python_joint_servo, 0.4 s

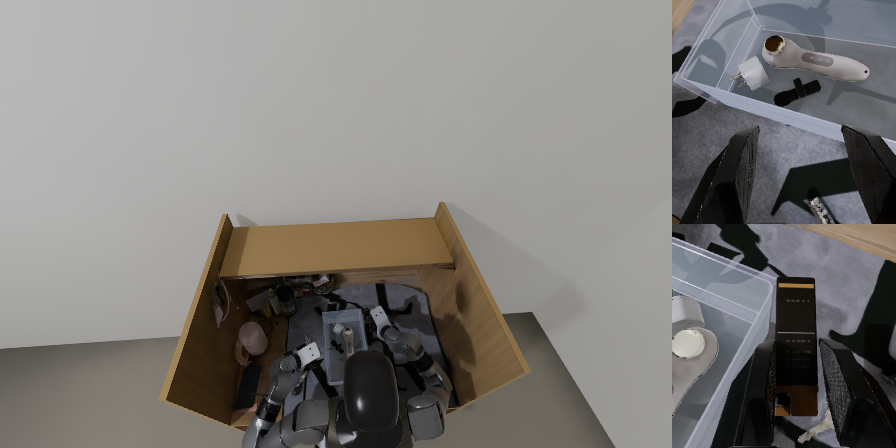R joints -38 -33 20 -21 62 65 -28, 342 -57 112, 71 35 -61, 49 -87 7, 24. L joints 11 52 21 -48 -14 41 -59, 212 144 131, 47 -60 -65, -87 -45 -22, 50. Camera -93 65 1111, 69 2 -72, 1 -100 -2
right.servo_j([-0.671, -0.577, 0.343, -0.361, 1.087, 1.141, -0.482])
right.gripper.move(0.024)
left.servo_j([0.194, 0.902, 0.359, -0.836, -0.248, 0.724, -1.030])
left.gripper.move(0.050)

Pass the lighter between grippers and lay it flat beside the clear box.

right.servo_j([-0.833, -0.761, 0.477, -0.391, 1.020, 1.126, -0.108])
right.gripper.move(0.000)
left.servo_j([-0.402, 1.087, -0.025, -0.600, -0.342, 0.768, -1.138])
